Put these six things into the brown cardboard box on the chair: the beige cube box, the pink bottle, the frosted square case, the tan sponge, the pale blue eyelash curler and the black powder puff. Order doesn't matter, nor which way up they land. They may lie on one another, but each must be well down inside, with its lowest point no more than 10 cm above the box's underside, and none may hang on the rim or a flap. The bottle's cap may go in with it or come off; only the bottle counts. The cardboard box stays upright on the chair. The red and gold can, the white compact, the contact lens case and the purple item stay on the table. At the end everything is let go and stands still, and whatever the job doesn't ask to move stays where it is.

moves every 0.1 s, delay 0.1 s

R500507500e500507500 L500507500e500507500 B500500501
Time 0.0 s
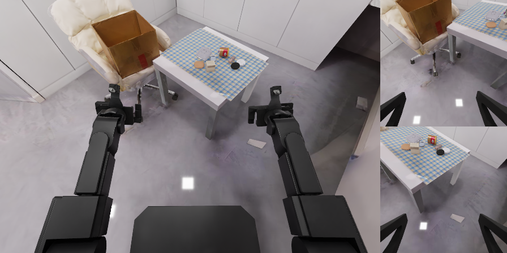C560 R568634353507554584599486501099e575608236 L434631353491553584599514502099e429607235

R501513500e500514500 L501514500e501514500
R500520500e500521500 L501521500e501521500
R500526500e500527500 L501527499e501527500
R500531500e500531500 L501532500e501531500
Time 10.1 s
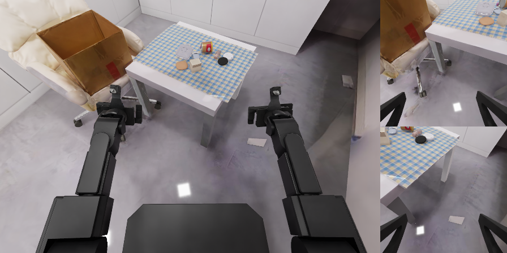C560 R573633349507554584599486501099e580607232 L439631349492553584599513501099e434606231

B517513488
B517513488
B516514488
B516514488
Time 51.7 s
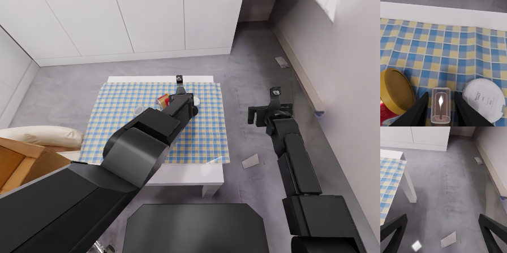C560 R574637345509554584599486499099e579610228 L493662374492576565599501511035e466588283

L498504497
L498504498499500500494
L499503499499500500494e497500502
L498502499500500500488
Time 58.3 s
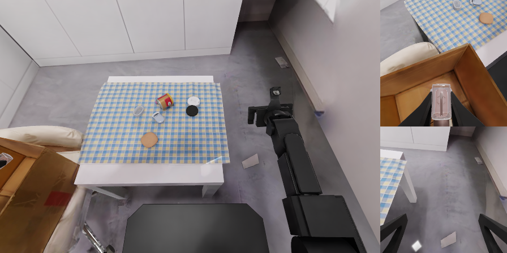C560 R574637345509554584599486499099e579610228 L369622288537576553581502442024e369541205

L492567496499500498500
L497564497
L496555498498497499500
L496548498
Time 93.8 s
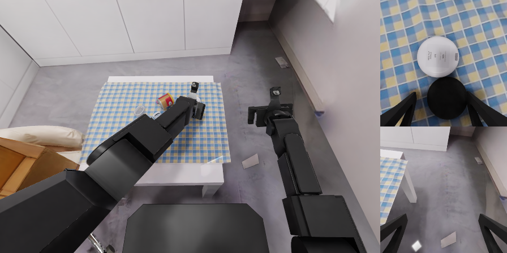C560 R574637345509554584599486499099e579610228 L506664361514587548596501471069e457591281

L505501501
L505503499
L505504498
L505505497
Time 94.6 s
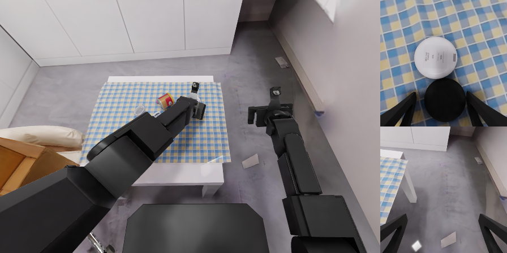C560 R574637345509554584599486499099e579610228 L507664361514586549596501470069e458590282

L503500500
L503500500
L504500499
L506500499
L507500499
L508500498
L508501498
L508501498
L507502498
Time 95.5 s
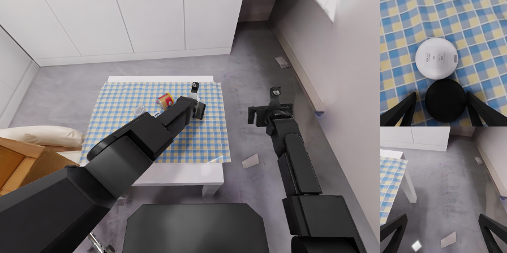C560 R574637345509554584599486499099e579610228 L506664362514586549596501471069e458590282

L506503497
L505504497
L506503497
L506504497
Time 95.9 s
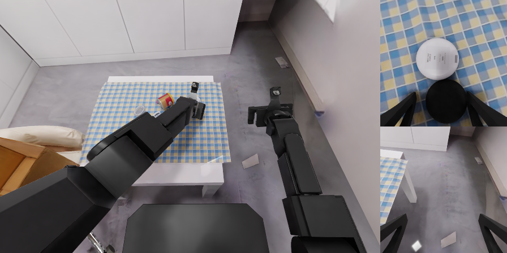C560 R574637345509554584599486499099e579610228 L506664362514586550596502471069e458590282

L505505496
L500500500500500500500
hold
L504499500
L503500499
L503500499
L503499499
L503499499500500499495
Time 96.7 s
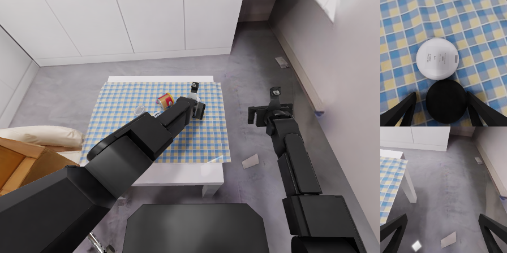C560 R574637345509554584599486499099e579610228 L506664362514586550596502471069e458590282

L503499499500500499495
L503499500501501500492
L503499500501501500492
L503500499500500499492
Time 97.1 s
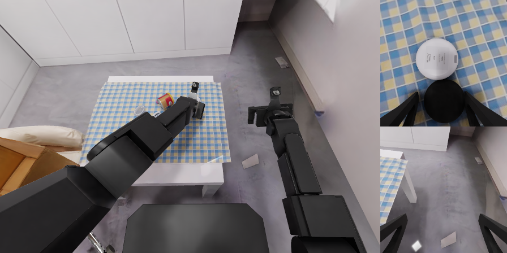C560 R574637345509554584599486499099e579610228 L506664362514586550596502471061e458590282

L503500499500500499492
L503500499500500499492
L502500500500501500492
L503500500
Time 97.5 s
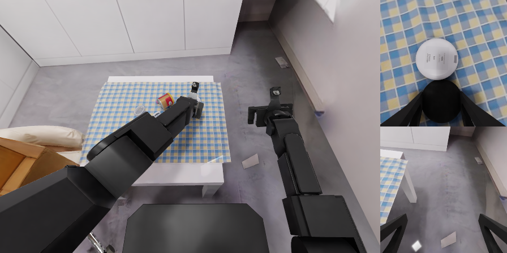C560 R574637345509554584599486499099e579610228 L506664362514586550596502471048e458590282

hold
L502500499
L503500499
L502500499
L502499500
L502499500
L502499501
L502499501
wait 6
L501497499
L500493498
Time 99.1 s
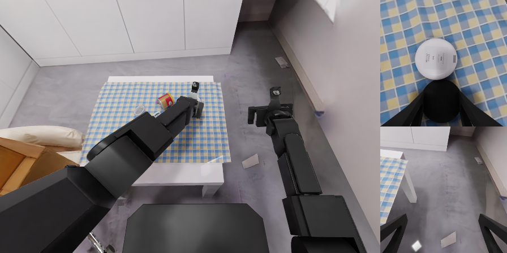C560 R574637345509554584599486499099e579610228 L507664362514586549596501470046e457590282

L500486496
L498483493
L499477492
L501472492
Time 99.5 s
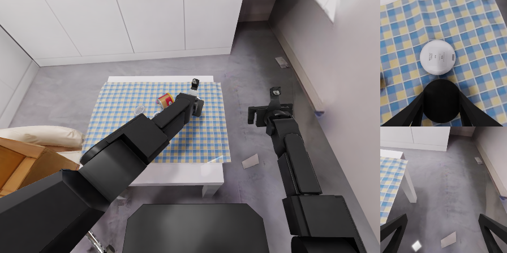C560 R574637345509554584599486499099e579610228 L506658360513586549596502471046e453592280

L502472493
L502475494
L502484495
L501490496
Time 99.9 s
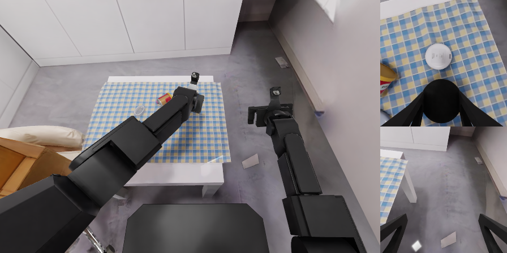C560 R574637345509554584599486499099e579610228 L506648358514586549595501470046e448593278

L500497496
L499502497
L498504497
L498505497
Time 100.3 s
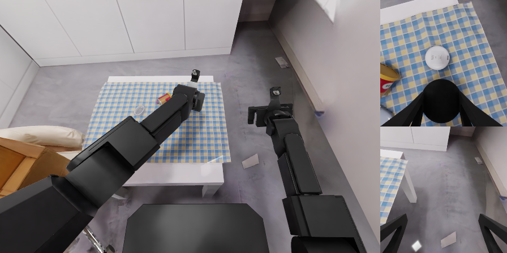C560 R574637345509554584599486499099e579610228 L506645358515585550595501470046e447593278

L498505497
L498504498
L498504498
L498504498
L498504498
L499504498
L499504498
L499503499
L499502499
L499502499
L500502499
L500502499
L500502499
L500502499
L500502499
L500502499
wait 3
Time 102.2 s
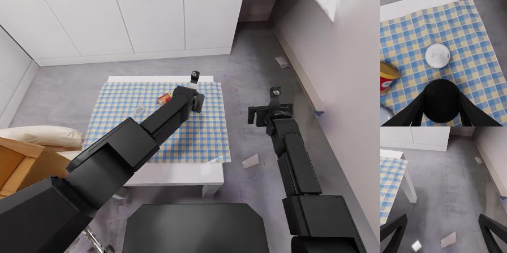C560 R574637345509554584599486499099e579610228 L506646357514586550595501470046e446594277

L494497498
L489492495
L475485491
L466481486501499499500
L453476481501497499500
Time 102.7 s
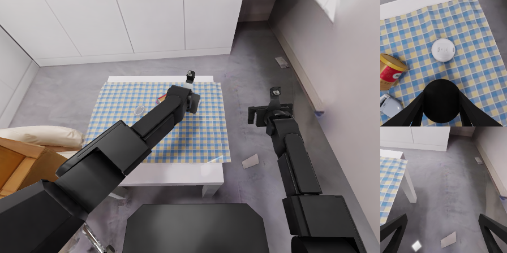C560 R574637345509554584599486499099e579610228 L499643353514586548595502470046e440594274

L447471478501496498500
L445467478502495498500
L445466477501495498500
L447466476500495498500
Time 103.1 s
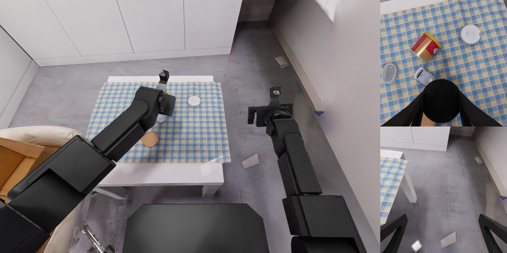C560 R574637345509554584599486499099e579610228 L477634344510587548597502476046e421594264

L445466476501494498500e458492467
L444467476501493498500e460489466
L445469475500492498500
L443470476500492499500
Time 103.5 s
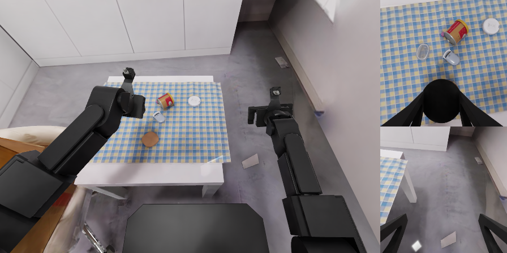C560 R574637345509554584599486499099e579610228 L454623334507588547599500485046e404589251

L442471476500492499500
L439476474499492499500
L439479473499492499500e460464463
L436483473499491501500e462460462
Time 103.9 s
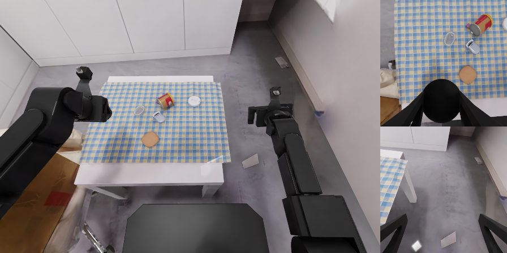C560 R574637345509554584599486499099e579610228 L431614323504590544600498496046e388579238

L435485473499491502500
L436490473499491500500
L435494473499491500500
L432497472498490501500
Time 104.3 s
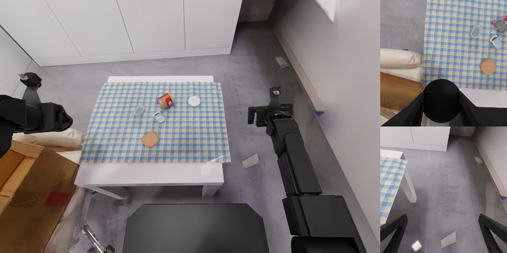C560 R574637345509554584599486499099e579610228 L407609312499590543600497507046e376564222

L429500472497488501500
L427502472497488501500
L427502472497488501500
L425503471497488501500
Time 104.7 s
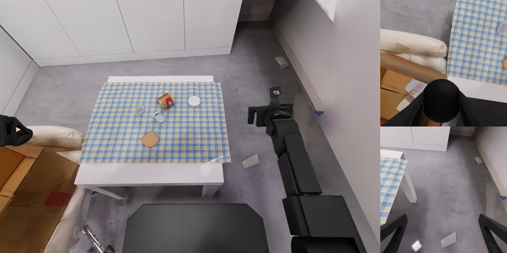C560 R574637345509554584599486499099e579610228 L383608301495592539598498518046e372551207

L425504471498488500500
L429515472498488500500e505503481
L434526472498488500500
L448546474498489499500
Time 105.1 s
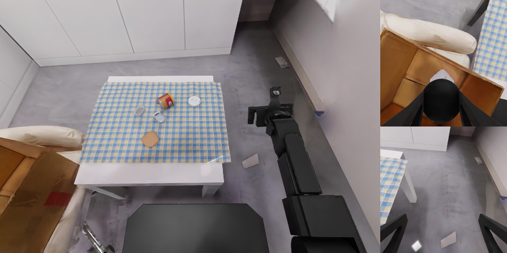C560 R574637345509554584599486499099e579610228 L358610293490593536596500527046e372547200

L459560475498488498500
L477574481497490497500
L488578486498491497500
L496576491498492496500
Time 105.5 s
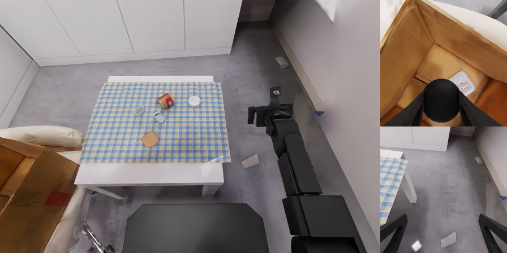C560 R574637345509554584599486499099e579610228 L345629288485593535594502535046e374554202

L499572491498493496500
L499563493499495498500
L500557493498496498500
L502549493498496497500
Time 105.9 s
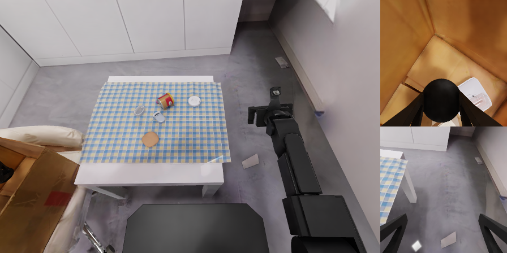C560 R574637345509554584599486499099e579610228 L344652287484593533592502538046e378566210

L502542495499496497500e514526516
L502533494499497498500
L505528496500496497500
L505519497500497498515
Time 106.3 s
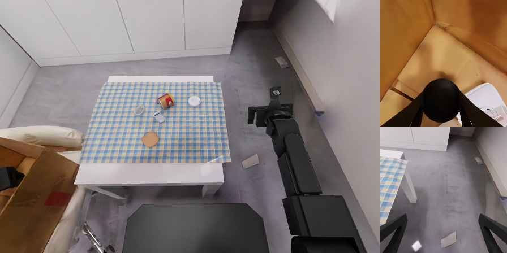C560 R574637345509554584599486499099e579610228 L343663286484593532592502539046e381572215

L505513498500498498516
L507510499500499497510
L507509499
L506509500
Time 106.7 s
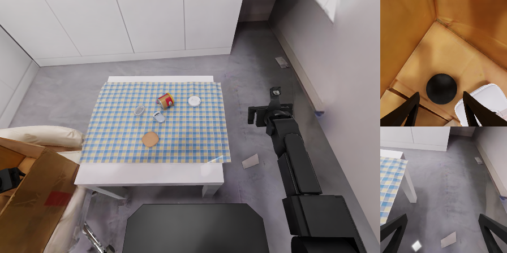C560 R574637345509554584599486499099e579610228 L342665285485594532592502540060e382573216

L506508500
L506508500
L506508500
L506508500
L506508500
L506508500
L506508500
L506508500
L505506501
L502503501
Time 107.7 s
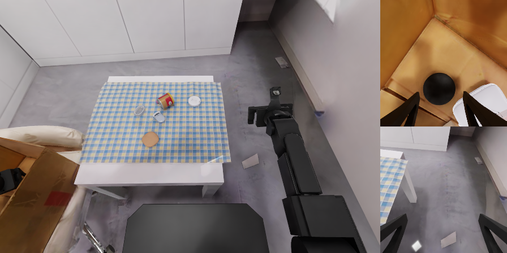C560 R574637345509554584599486499099e579610228 L344667285486594532591500541060e382574217

hold
hold
hold
L501502500
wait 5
L500494500
L500486500500500501500
L499469501502501503500
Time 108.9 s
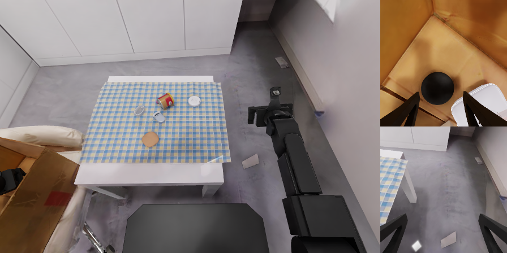C560 R574637345509554584599486499099e579610228 L344667285486594531591500542060e382574216

L498455503503501505500
L494435507505503511500
L493422512507504515500
L500417515508505518500
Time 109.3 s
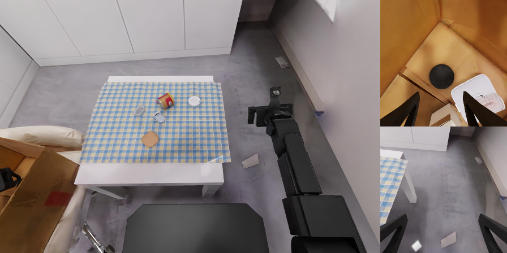C560 R574637345509554584599486499099e579610228 L344653282478592532589506546060e380569205

L506419516509504519500
L520424520509503515505e500487477
L528429524509503513505e501494486
L543442532511502507500
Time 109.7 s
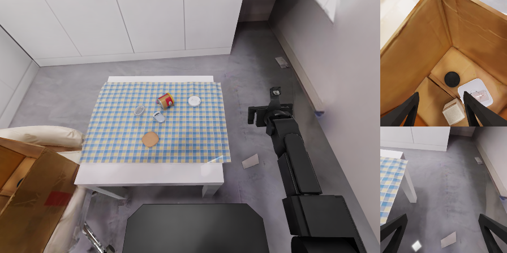C560 R574637345509554584599486499099e579610228 L345626284457582538585523548063e379562195

L555458531508502502500
L565477534508502498500
L570485539510502496500
L572494537509501495500
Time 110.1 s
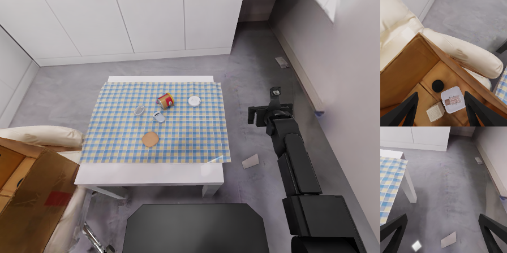C560 R574637345509554584599486499099e579610228 L362611295452576544582521553064e380566200

L571497536508501494500
L570498537508501493500
L568497536508500494500e529542541
L569501534508500493500e535542542
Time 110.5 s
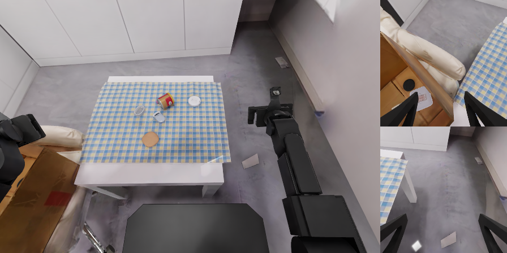C560 R574637345509554584599486499099e579610228 L387611308455574550581511557064e388580214

L569506533507499491500
L565510531505499491500
L561513533504498491500
L558522529501497491500
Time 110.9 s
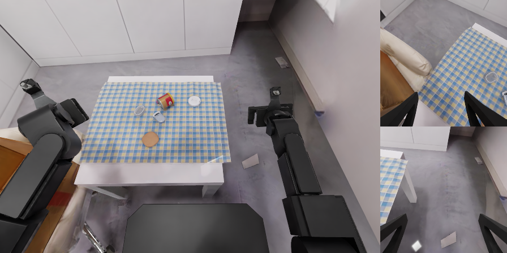C560 R574637345509554584599486499099e579610228 L413612320462574556580496560064e403595230

L558526529499498490500
L555529528495497491500
L553532527492496492500
L552535527488496493500
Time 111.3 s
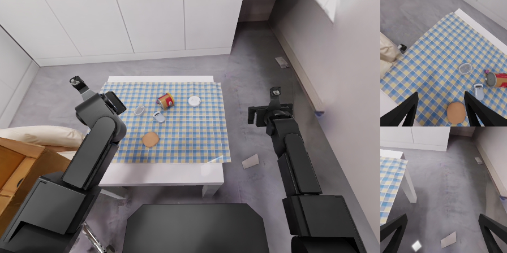C560 R574637345509554584599486499099e579610228 L436621332470580552576487563064e422603245

L550538525485497494500
L545536523486497496500
L540534520486497498500
L535532516488498499500
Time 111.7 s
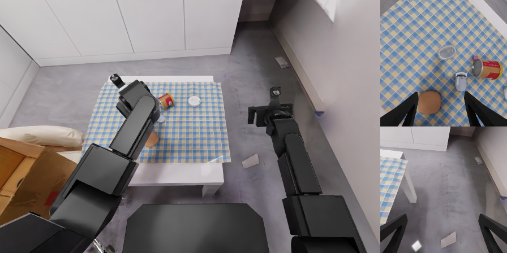C560 R574637345509554584599486499099e579610228 L456633342476590537572491569064e440603260

L531528515490498500500
L524523510492497500500
L519520508494497500500
L512516506497498500500
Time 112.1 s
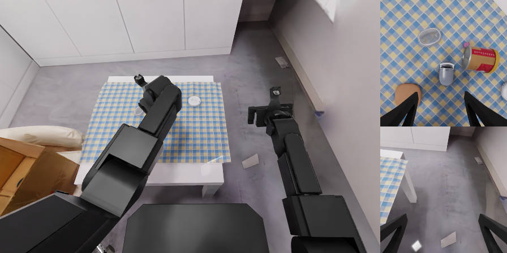C560 R574637345509554584599486499099e579610228 L469641348475593527571498570064e454599270

L509513503497499500500
L503509500
L499504500
L497502500
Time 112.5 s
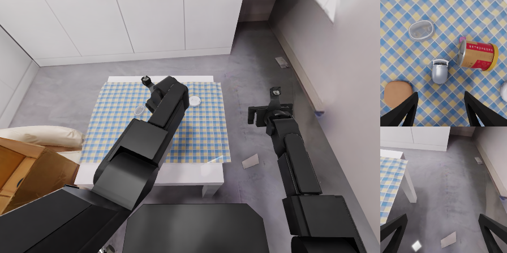C560 R574637345509554584599486499099e579610228 L473645349475593525570500571064e459598272

L497502500
L497502500
L497502500
L497502500
L497502500
L498501500
L498501500
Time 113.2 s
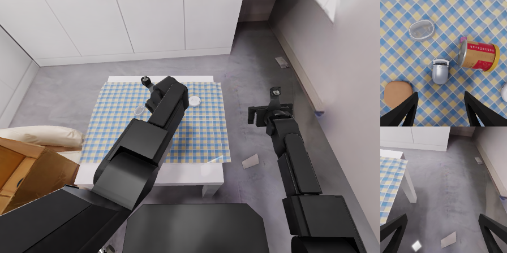C560 R574637345509554584599486499099e579610228 L473645349475594524570500571064e459598272

L498501500
L498501500
L498501500
L498501500
L498501500
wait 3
L496509502500501500495
L494516504500503500495
L490529504499504500493
L490537504499505500500
L490537500498502501500
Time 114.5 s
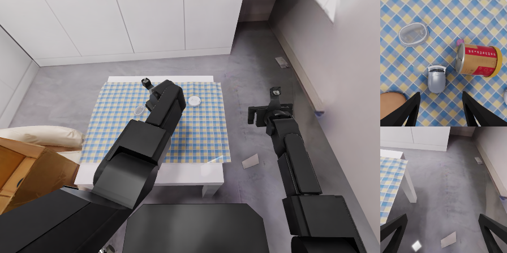C560 R574637345509554584599486499099e579610228 L471652352477593528574498567057e459598272

L493533499
L498524499e500494510
L504518499e500494510
L499508500499502502500
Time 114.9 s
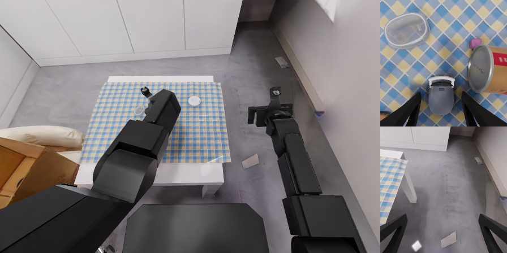C560 R574637345509554584599486499099e579610228 L469663353478594527574498567056e459597274

L498504499
L500502500
L500502500
hold
